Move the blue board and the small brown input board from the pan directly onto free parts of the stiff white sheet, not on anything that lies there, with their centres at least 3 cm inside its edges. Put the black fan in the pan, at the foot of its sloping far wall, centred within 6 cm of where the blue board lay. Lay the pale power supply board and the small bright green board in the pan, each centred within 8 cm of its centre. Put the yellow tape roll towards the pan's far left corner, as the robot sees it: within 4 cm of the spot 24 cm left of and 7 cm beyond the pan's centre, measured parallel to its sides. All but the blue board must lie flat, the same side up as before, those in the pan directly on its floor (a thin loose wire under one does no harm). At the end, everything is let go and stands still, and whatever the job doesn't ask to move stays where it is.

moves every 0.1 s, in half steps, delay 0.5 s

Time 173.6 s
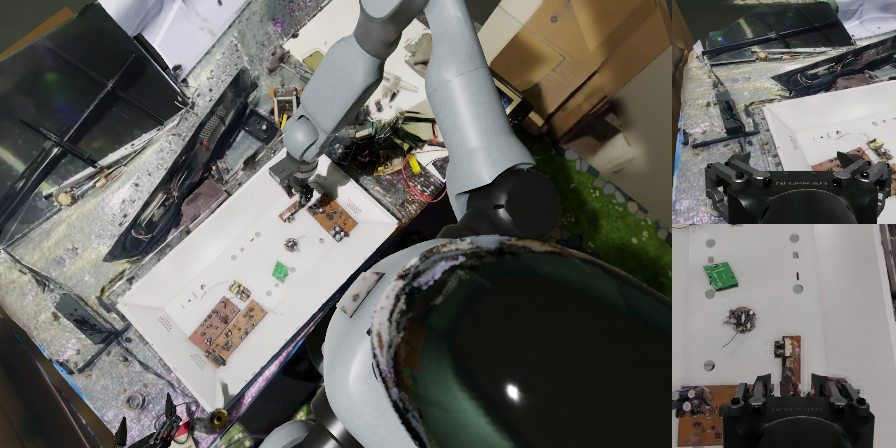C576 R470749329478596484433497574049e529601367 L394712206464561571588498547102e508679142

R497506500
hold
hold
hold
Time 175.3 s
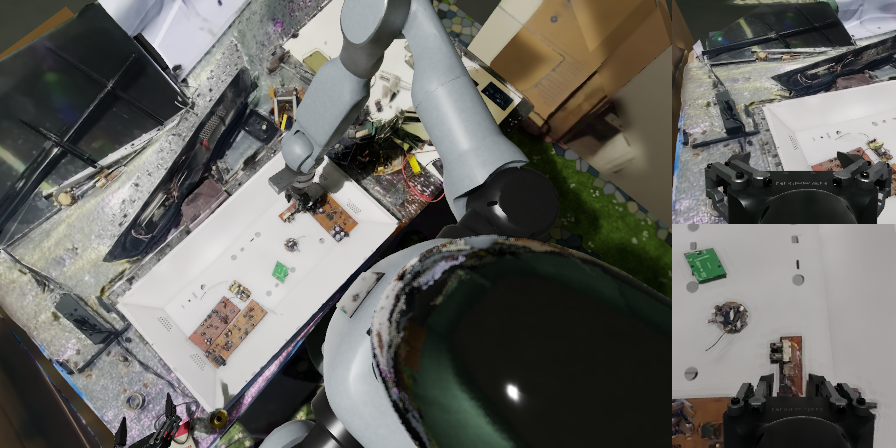C576 R468762328478596485434497575041e522612366 L394712206464561571588498547102e508679142

R496504499e489498494
Re491494494
hold
hold
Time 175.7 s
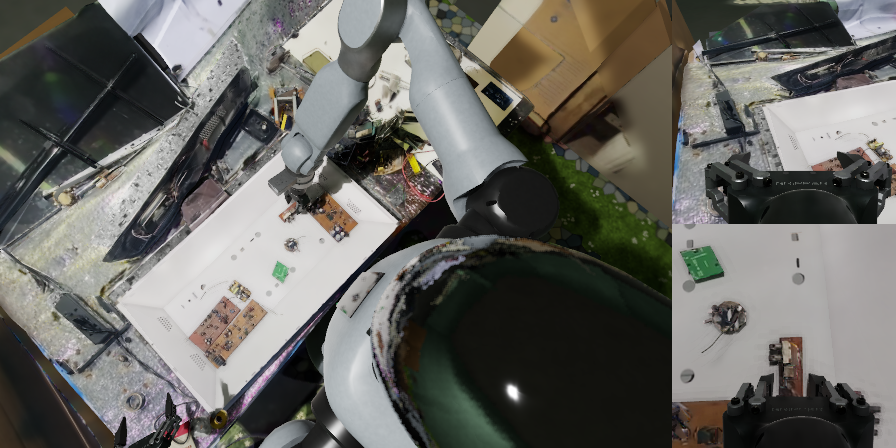C576 R467764327478596485434497575041e521614366 L394712206464561571588498547102e508679142

hold
hold
R501500501500500500494
R500500500500500500494
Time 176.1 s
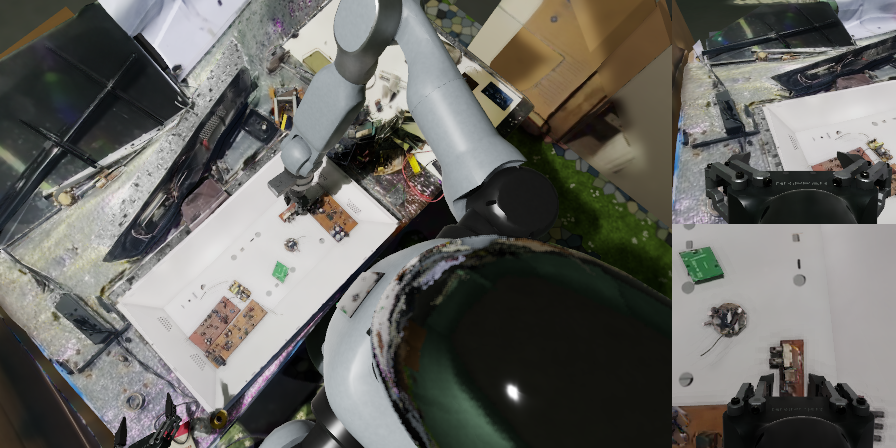C576 R467765327478596484434497575041e520614365 L394712206464561571588498547102e508679142

R500500500500500500488
R500500500500500500488
R500500500500500500488
R500500500500500500488
R500500500500500500494
R500500500500500500494
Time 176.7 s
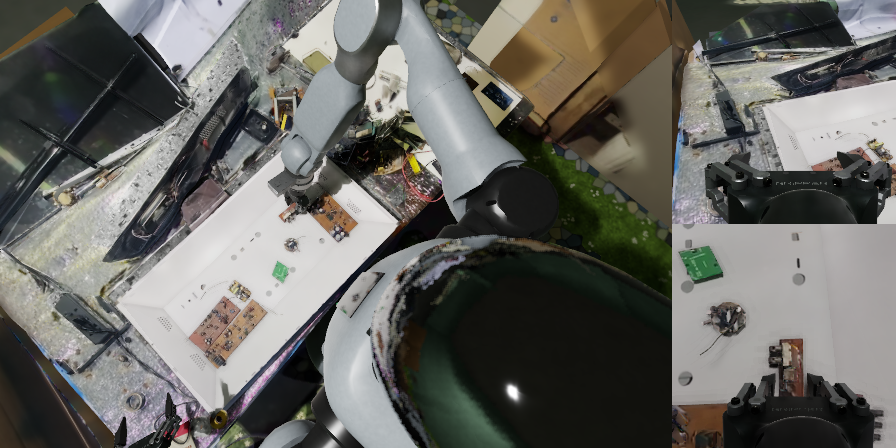C576 R467765327478596485434497575036e520614365 L394712206464561571588498547102e508679142

R497482494500500500494
R494464492500500500504
R494446492
R499438496
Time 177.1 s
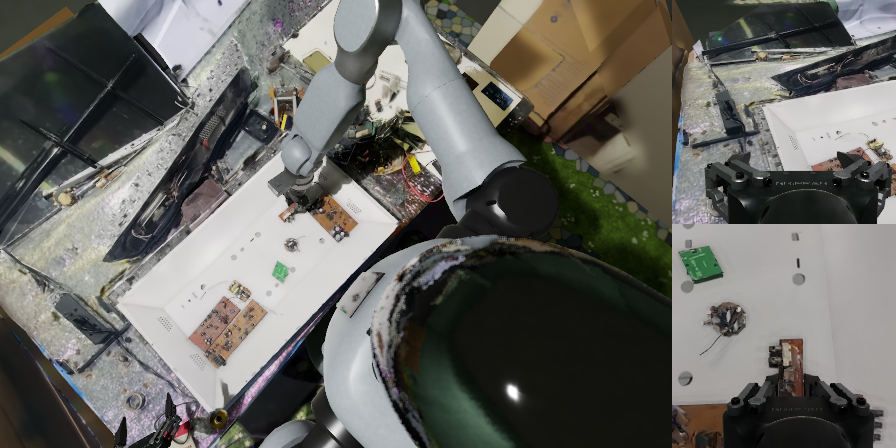C576 R467765327478596485434497575030e520614365 L394712206464561571588498547102e508679142

R501438496
R501442496
R500466494
R500488497
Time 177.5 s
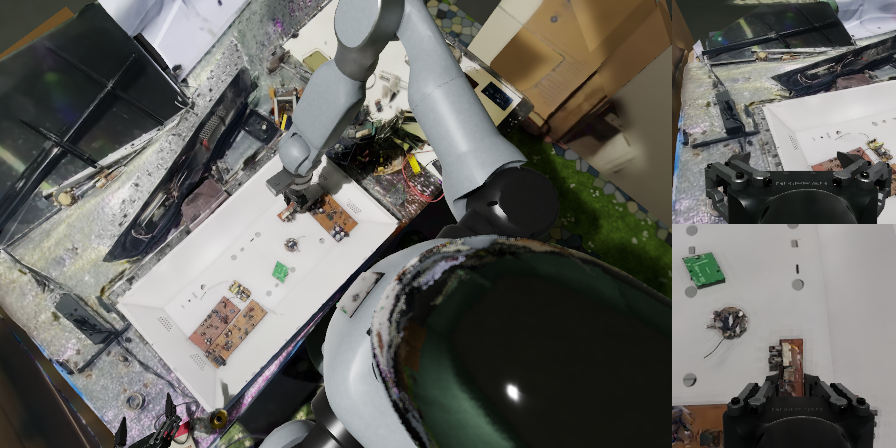C576 R466761327478596485434496575030e520610365 L394712206464561571588498547102e508679142

R504500496
R504500496
R503500497
hold
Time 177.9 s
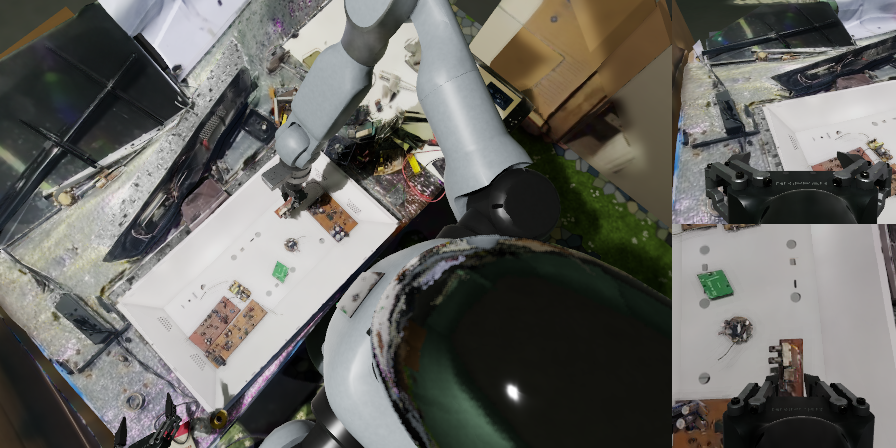C576 R466751327478596485434496575030e524602365 L394712206464561571588498547102e508679142

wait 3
R523494511500506500500
R545488522500512500500
R561484532500516500500
R562482534500516500500
R562482534500518500500
R562482534500518500500
